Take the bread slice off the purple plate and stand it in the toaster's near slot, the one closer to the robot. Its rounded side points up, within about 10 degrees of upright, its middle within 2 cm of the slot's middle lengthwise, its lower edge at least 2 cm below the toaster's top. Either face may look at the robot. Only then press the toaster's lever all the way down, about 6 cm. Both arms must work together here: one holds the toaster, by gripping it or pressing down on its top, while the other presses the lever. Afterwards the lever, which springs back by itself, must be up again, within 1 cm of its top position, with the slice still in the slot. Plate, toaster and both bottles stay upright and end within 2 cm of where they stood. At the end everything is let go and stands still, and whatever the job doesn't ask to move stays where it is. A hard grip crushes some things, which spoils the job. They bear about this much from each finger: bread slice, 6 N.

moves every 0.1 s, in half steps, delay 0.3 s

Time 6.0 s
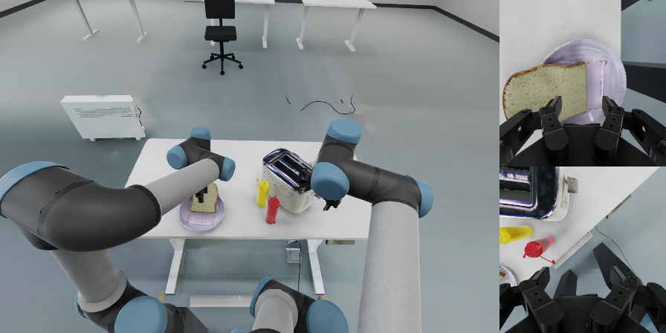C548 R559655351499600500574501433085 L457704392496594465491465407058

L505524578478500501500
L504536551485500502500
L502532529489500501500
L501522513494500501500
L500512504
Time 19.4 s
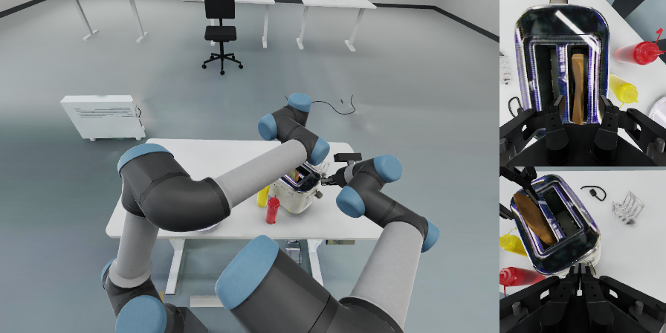C548 R580671383476585547597516520001 L542672411500600500425500434050

R499584503 L479534581
R498582501 L492538567
R498576501 L499542556
R497556499 L500534537
R497538499 L500528525
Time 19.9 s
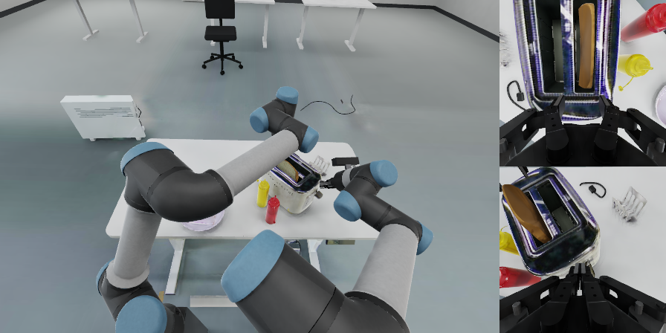C548 R581679384476585548597516520001 L536674424500600500425500434049

R497524499 L501520513
R499514498 L500514509
R499510498 L500510504
R499506498 L500510504
L499508503
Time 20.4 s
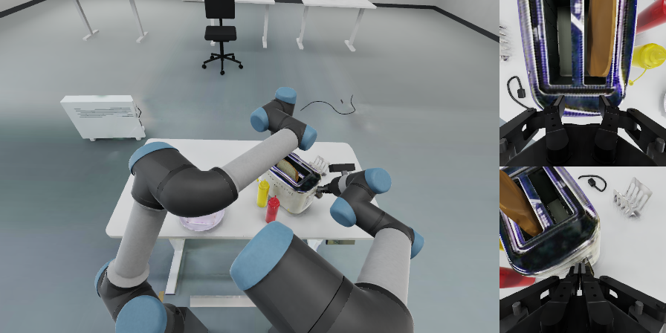C548 R581685384476585548597516520001 L536678428500600500425500434049

L499506503
hold
hold
hold
hold
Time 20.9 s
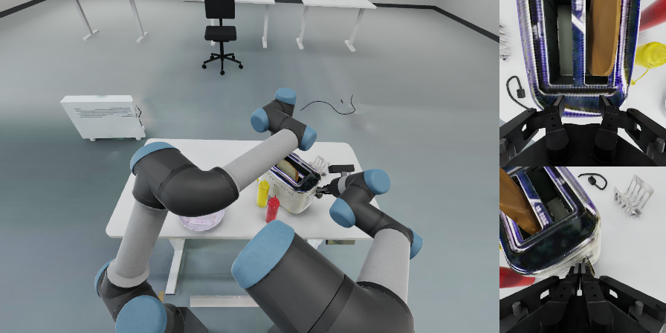C548 R580686384476585547597516520001 L536679429499600500425500434049

hold
hold
L499500498
L499502498
hold
L499504498
L499504498
hold
L499504498
hold
L500504500
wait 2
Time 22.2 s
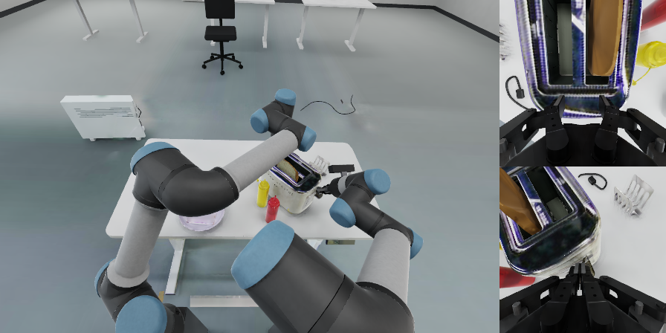C548 R580686384476585547597516520001 L536680429499600500425499434049

L500502500
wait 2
L500504500
hold
L499504498
L499504498
L499506498
L500506500
L500506500
L500506500
L500506500
L500506500
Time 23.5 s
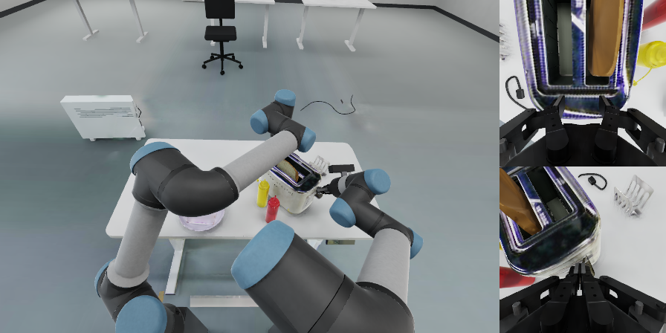C548 R581686384476585548597516520001 L536680429500600500425500434049

L500506500
L500506500
L500506500
L500506500
L500506500
L500506500
L500506500
R500520500 L500506500
R500542500 L500506500
R500568500 L500506500
R499590498 L500506500
R499592498 L500506500
R498588497 L500506500
R498566497 L500506500
R498544497 L500506500
R498528497 L500506500
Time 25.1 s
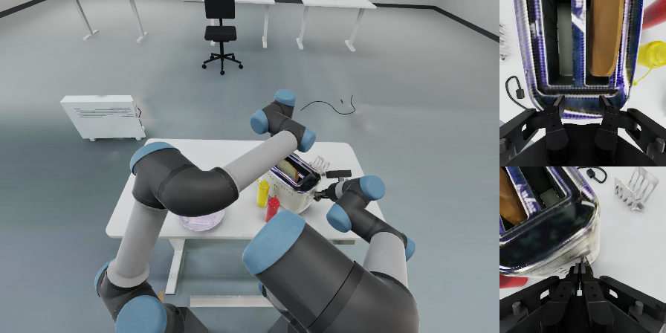C548 R581696384476585548597516520001 L536680429500600500425500434049

R498516497 L500506500
R498512497 L500506500
R498508497 L500506500
R496506498 L500506500
R496504498 L500506500
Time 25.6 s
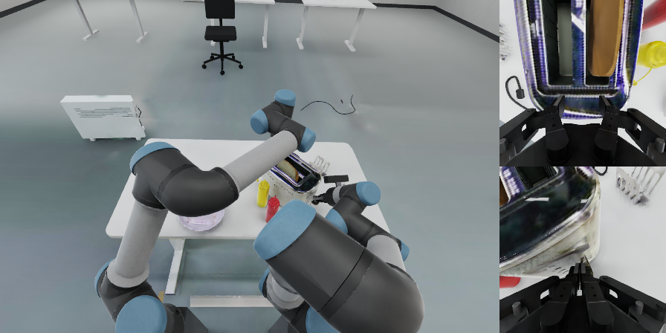C548 R581701384477585548597515520001 L536680429500600500425500434049

R496502498 L500506500
R499502498 L500506500
L500506500
L500506500
R500502500 L500506500
R500504500 L500506500
R500506500 L500506500
R500508500 L500506500
R500508500 L500506500
R500508500 L500506500
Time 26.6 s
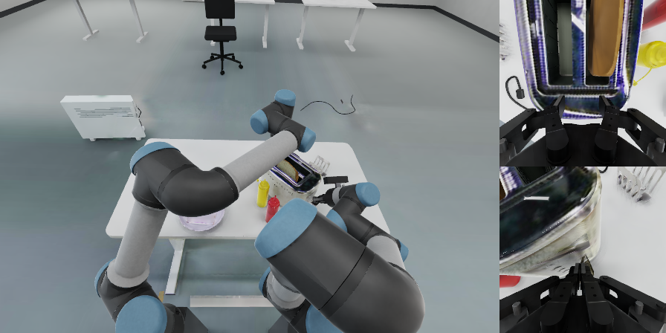C548 R581702384476585547597516520001 L536680429500600500425500434049

R500508500 L500506500
R500508500 L500506500
R500508500 L500506500
R501506502 L500506500
R500500500 L500506500
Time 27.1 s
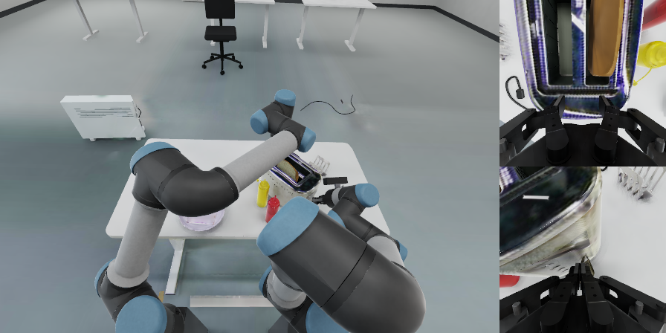C548 R580703383476585547597516520001 L536680429500600500425500434049

L500506500
R499498498 L499506498
R499496498 L499506498
R499496498 L500506500
R505466493500500500540 L500506500
R509434488500500500540 L500506500
R516396484500500500540 L500506500
R521364481502500499540 L500506500
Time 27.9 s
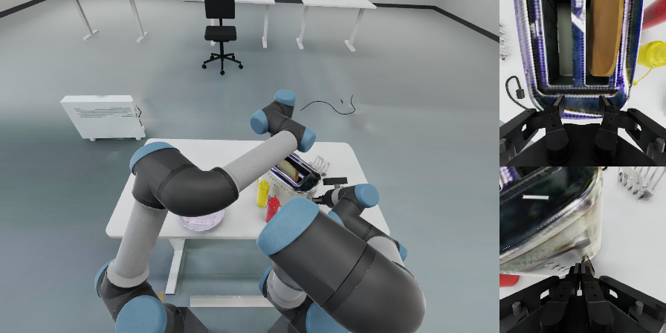C548 R580703383476585547597516520001 L536680429500600500425500434049

R530344472502500499540 L500486500
R538330465502500499528 L500464500
R539338459502500499519 L500426500
R541346458502500499518 L500392500
R535374464 L500376500
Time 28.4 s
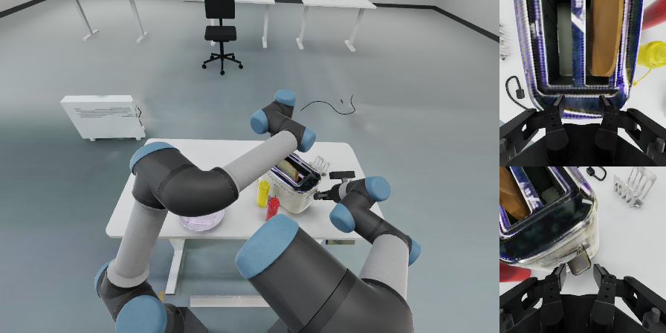C548 R583687380475585547597517520042 L536680429500600500425500434049

R529398470 L500370500
R521430481 L500388500
R515452489 L500408500
R509470495 L500440500
R504480500 L500464500
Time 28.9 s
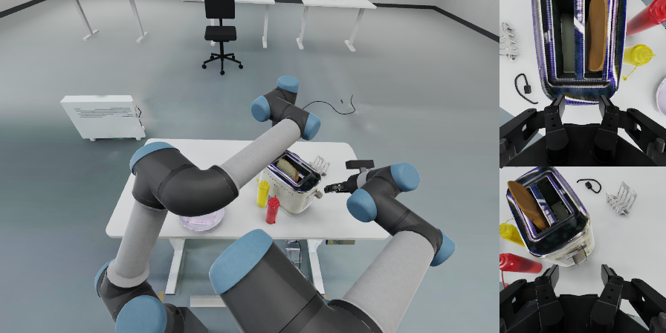C548 R588669374475585546596518520060 L536664429499600500425500434049

R503486501 L500482500
R504488502 L500492500
R504490502
R502492503
R501496502
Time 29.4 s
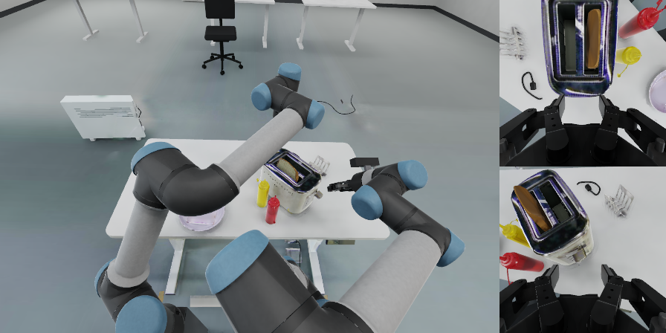C548 R589666373475585547596517520060 L536656429500600500425500434049

hold
hold
hold
hold
hold
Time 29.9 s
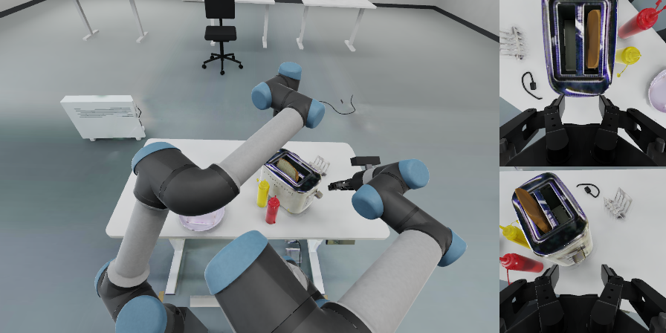C548 R589665373476585547597517520060 L536656429499600500425499434049

hold
hold
hold
hold
hold
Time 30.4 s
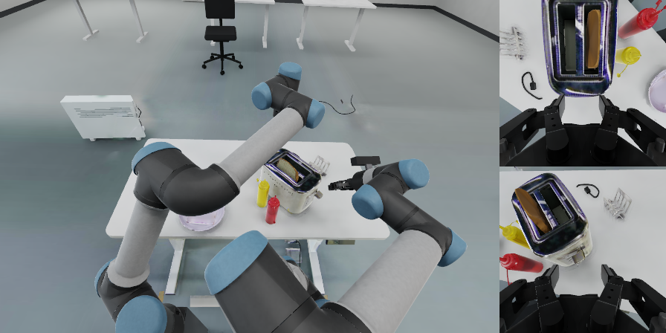C548 R589665373476585547597516520060 L536656429499600500425499434049

hold
hold
hold
hold
hold
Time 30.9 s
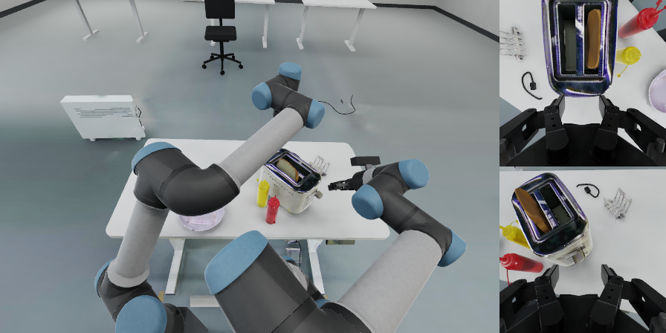C548 R589665373476585547597516520060 L536656429499600500425499434049

done
